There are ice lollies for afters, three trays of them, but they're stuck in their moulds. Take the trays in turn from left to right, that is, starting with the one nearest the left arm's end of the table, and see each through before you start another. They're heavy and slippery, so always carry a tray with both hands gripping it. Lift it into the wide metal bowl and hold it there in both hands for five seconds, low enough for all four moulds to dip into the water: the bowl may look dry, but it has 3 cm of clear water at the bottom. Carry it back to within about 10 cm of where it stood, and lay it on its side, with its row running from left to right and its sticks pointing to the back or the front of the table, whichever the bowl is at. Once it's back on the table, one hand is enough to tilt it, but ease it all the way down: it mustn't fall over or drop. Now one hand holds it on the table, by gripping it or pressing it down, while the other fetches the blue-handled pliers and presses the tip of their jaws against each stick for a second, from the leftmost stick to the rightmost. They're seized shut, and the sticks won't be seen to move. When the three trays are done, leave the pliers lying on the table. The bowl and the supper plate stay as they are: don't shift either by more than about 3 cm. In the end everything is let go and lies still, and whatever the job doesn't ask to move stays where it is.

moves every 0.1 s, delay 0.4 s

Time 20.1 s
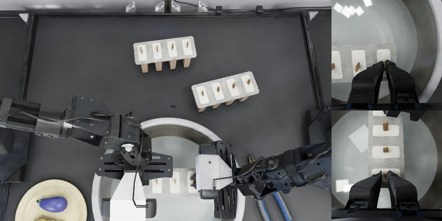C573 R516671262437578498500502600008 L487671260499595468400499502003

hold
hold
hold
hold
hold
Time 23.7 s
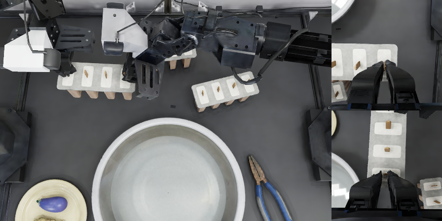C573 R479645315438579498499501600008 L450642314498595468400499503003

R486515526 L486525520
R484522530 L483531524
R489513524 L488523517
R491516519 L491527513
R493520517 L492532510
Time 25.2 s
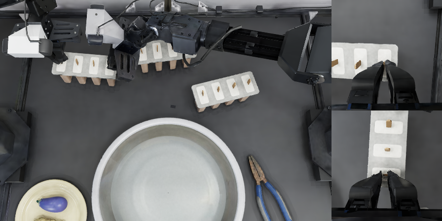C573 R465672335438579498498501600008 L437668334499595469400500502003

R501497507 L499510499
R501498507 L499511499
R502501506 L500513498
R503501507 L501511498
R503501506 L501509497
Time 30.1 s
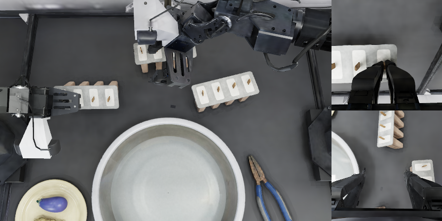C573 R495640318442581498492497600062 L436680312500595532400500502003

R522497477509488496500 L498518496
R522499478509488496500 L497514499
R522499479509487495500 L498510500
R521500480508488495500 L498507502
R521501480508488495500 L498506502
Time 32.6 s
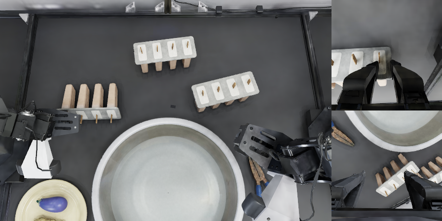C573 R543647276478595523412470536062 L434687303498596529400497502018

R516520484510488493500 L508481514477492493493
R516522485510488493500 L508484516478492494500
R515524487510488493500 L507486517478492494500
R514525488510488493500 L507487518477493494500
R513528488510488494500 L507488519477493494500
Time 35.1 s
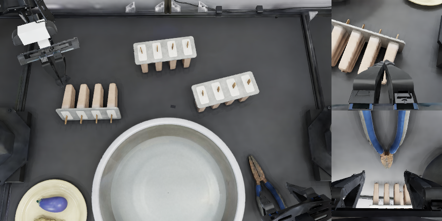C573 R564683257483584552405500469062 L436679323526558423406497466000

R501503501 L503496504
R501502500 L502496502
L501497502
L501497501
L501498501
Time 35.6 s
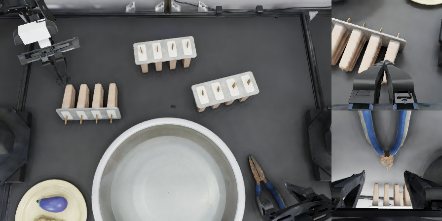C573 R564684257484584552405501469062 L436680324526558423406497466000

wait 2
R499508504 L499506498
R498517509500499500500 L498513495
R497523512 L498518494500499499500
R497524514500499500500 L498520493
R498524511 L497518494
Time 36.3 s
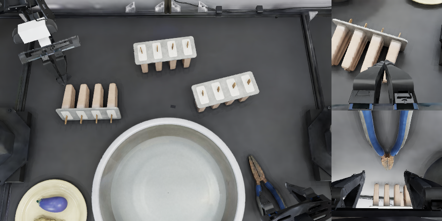C573 R565685257484583553405501469062 L437679324527558423406499466000

R499523506 L497515494497500502500
R500516498 L496513494497500502500
R501510493 L496513494497500501500
R502504488 L495511494
R501501483 L495510494497500502500
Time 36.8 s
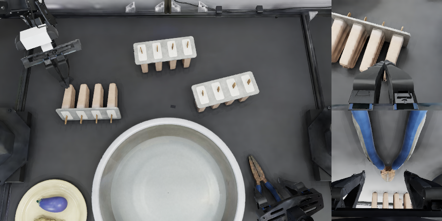C573 R564694261482583552406501467062 L437684324528559425406502466000

R501500485 L496508494497499502500
R499499487 L496506494
R498498492 L496505494
R497498495 L496505494
R498499497 L496505494
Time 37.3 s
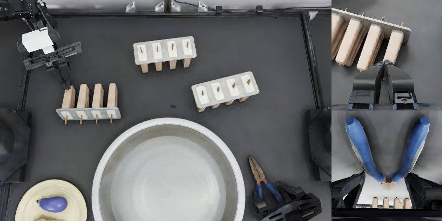C573 R565698258483583553406502467062 L437687324528559424406502466000

R498499498 L497505495
R498499498499500501460 L497504495
R498499498499500501460 L497504496
R499499498500500500460 L497504496
R499499499500500500460 L497504497
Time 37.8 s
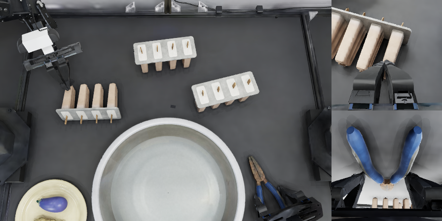C573 R565698256483583553406502467062 L437687324530558424407501464000

R499499499500500500460 L497504496
R499494500 L497504496
R499489500 L497504496
R499480500 L497504496
R499475500 L497504496
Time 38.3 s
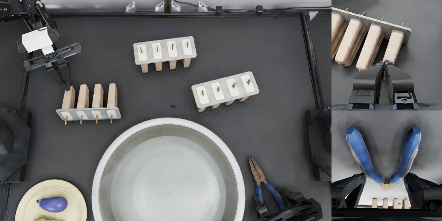C573 R565698255483583553405501467058 L437687324530557424407501464000

R499476500 L497504496
R499479499 L497504496
R499482499 L497504496
R499484499 L497504496
R499486499 L497504496
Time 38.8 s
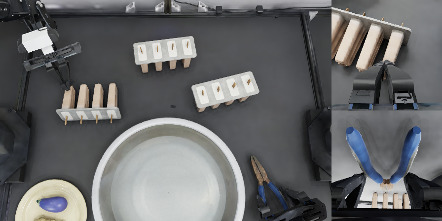C573 R565692256483583553405502467058 L437687324530557424407501464000

R499487499 L497504496
R498488499 L497504496
R498489499 L497504496
R498489499 L497504496
R498492499 L497504496
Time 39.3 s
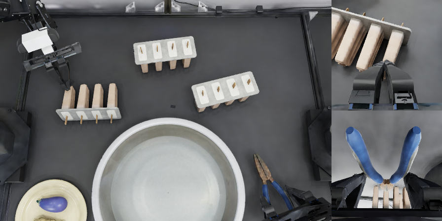C573 R565686256483583553405502468058 L437687324530557424407501464000

R499495499 L497504496
R499496499 L497504496
R498497499 L497504496
R498497499 L497504496
R498497499 L497504496
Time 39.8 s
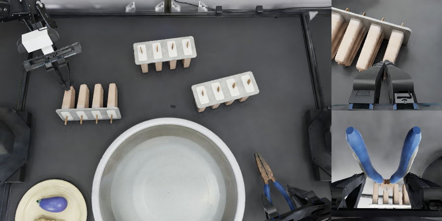C573 R565683256483583553405502468058 L437687324530557424407501464000

R499497500 L497504496
L497504496
L497504496
L497504496
L497504496
L497504496
L497504496
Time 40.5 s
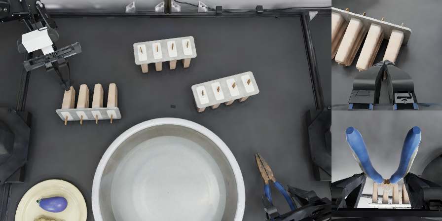C573 R565682256483583553406502467058 L437687324530557424407501464000

R494493502497502502490 L497504496
R488485504495503503490 L497504496
R476472508491508505490 L497504496
R466463512488511507490 L497504496
R459460515485514508490 L497504496
R456460516484515509490 L497504496
R455464516483515509490 L497504496
R454467515483515510490 L497504496
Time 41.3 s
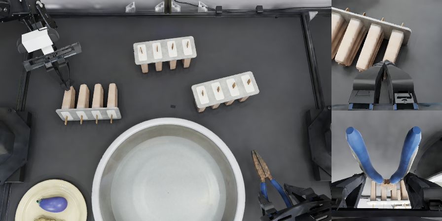C573 R560676257482586548404495472058 L437687324530557424407501464000

R456474513484514510490 L497504496
R458478511485512509490 L497504496
R466483508487509507490 L497504496
R466486508487510507490 L497504496
R463489508487511507490 L497504496
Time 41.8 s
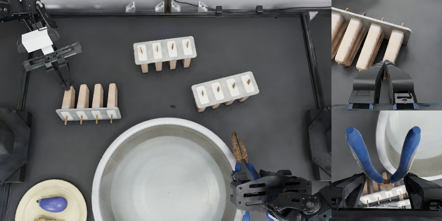C573 R541660265479593531402479496058 L437687324530557424407501464000

R466491508489510506490 L497504496
R464492509488510507490 L497504496
R461492509487510508490 L497504496
R465492508488509507490 L497504496
R464493510487510507490 L497504496
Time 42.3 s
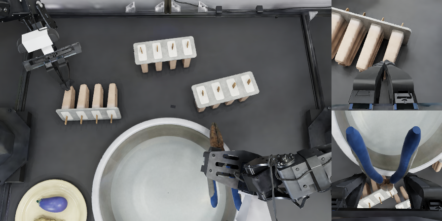C573 R527652271472594518406470515058 L437687324530557424407501464000

R461492509486511508490 L497504496
R465493508488510507490 L497504496
R464491510488511507490 L497504496
R461491510486511508490 L497504496
R465491507488510508490 L497504496
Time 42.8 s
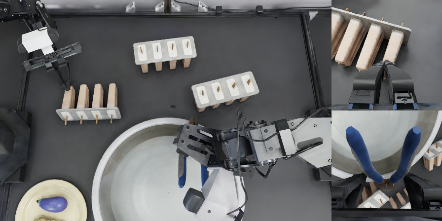C573 R513649276465594507412465533058 L437687324530557424407501464000

R463490510487511508490 L497504496
R460489510486512509490 L497504496
R465490508487510508490 L497504496
R463489511487511508490 L497504496
R460488511486512509490 L497504496
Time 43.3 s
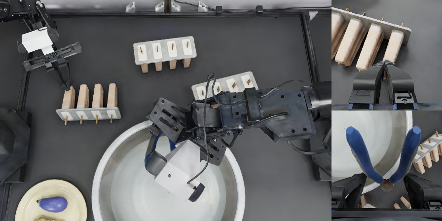C573 R499646281458590498421465551058 L437687324530557424407501464000

R464488509487511509490 L497504496
R463488511487511509490 L497504496
R460488511486512509490 L497504496
R463487510487511508490 L497504496
R462487511487511509490 L497504496
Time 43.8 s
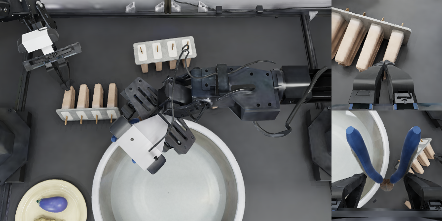C573 R485644286448585490433468567058 L437687324530557424407501464000

R459488513486511510490 L497504496
R462489511487510509490 L497504496
R461490513487511509490 L497504496
R459491514487512509490 L497504496
R460492513487511509490 L497504496
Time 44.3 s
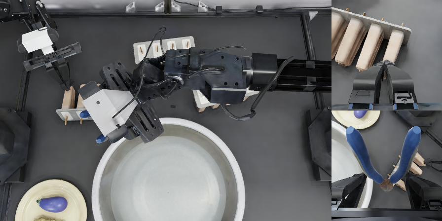C573 R471642291439578484446474580058 L437687324530557424407501464000

R460496513487511510490 L497504496
R460501514487511510490 L497504496
R461503514487511510490 L497504496
R465505512488510510490 L497504496
R470505511490509509490 L497504496
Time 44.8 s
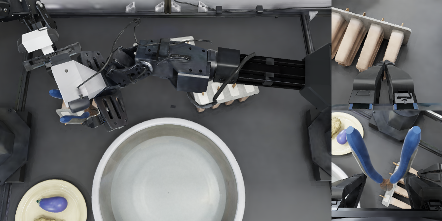C573 R456644297431570481461485591058 L437687324530557424407501464000

R474502509491508508490 L497504496
R478499507492507507490 L497504496
R482495506493506507490 L497504496
R487491505495504506490 L497504496
R491490505496503506490 L497504496
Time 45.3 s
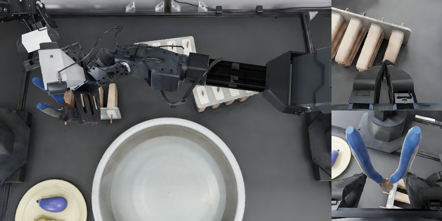C573 R442652302423561482473496596058 L437687324530557424407501464000

R493490504497503505490 L497504496
R493492504497503505490 L497504496
R494493503497503505490 L497504496
R494492502497503505490 L497504496
R494495503497503504490 L497504496
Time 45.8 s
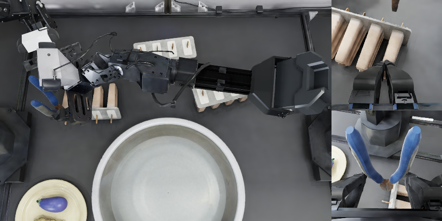C573 R437656303420557482478501598058 L437687324530557424407501464000

R496496502497502503490 L497504496
R497493502498502503490 L497504496
R497489502498502504490 L497504496
R498488502499502503490 L497504496
R498488502499501503490 L497504496
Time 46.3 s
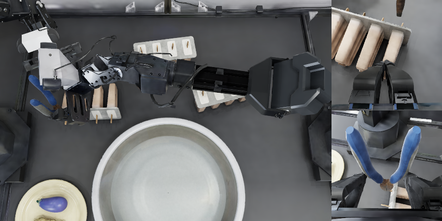C573 R436659304419555482480502598058 L437687324530557424407501464000

R498489501498501503490 L497504496
R498489501498501503490 L497504496
R499491502 L497504496
R500492501 L497504496
R500492501 L497504496
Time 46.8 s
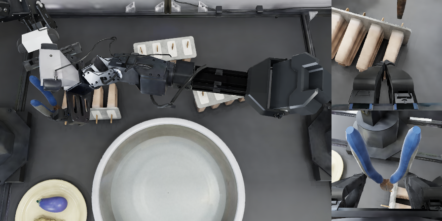C573 R436659304418555482481502598058 L437687324530557424407501464000

R500493500 L497504496
R500494499 L497504496
R500494500 L497504496
R500494500 L497504496
R500495500 L497504496
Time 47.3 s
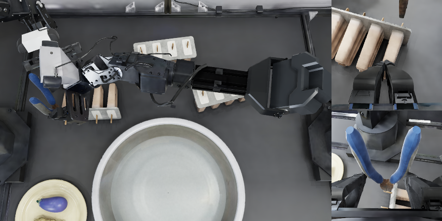C573 R435658304417553482481504598058 L437687324530557424407501464000

R500496500 L497504496
L497504496
L497504496
L497504496
L497504496
L497504496
L497504496
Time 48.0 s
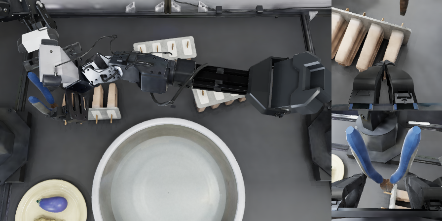C573 R435657304417553483481503598058 L437687324530557424407501464000

R500502500 L497504496
R499504500 L498504497
R499507499 L497504496
R499510499 L497504496
R499514499 L497504496
R500516499 L497504496
R500516499 L497504496
R500517499 L497504496
R500517499 L497504496
R500519499 L497504496
R500519499 L497504496
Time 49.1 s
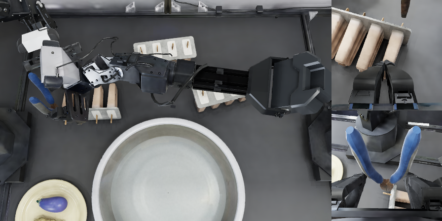C573 R435658304416552483481502598058 L437687324530557424407501464000

R500518499 L497504496
R500517499 L497504496
R500517499 L497504496
R500517497 L497504496
R500517499 L498504497
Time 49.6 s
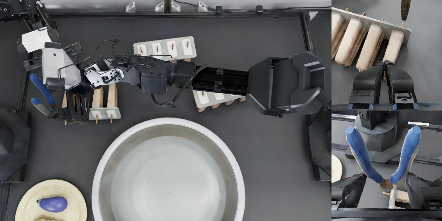C573 R435659304416551483481502598058 L437687324530557424407501464000

R501516499 L497504496
R500511500 L497504496
R500507499 L497504496
R500503499 L497504496
L497504496
L497504496
L497504496
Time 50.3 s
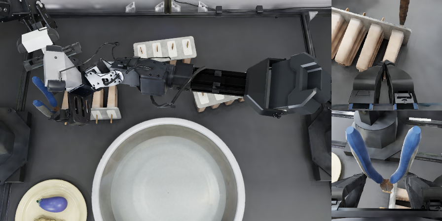C573 R435663304417552483482503598058 L436687324530557424407501464000

L497504496
R501502499 L497504496
R502503498 L498504497
R501504498 L498504497
R500501498 L497504496
R502503498 L497504496
R503506497 L497504496
R503505497 L497504496
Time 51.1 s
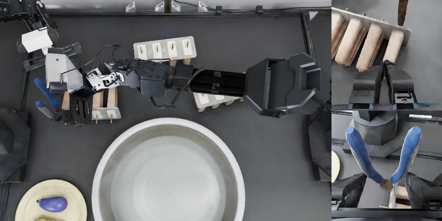C573 R435665304417553483482503598058 L436687324530557424407501464000

R503505497 L497504496
R503505497 L497504496
R503505497 L497504496
R503505497 L497504496
R503504497 L498504497
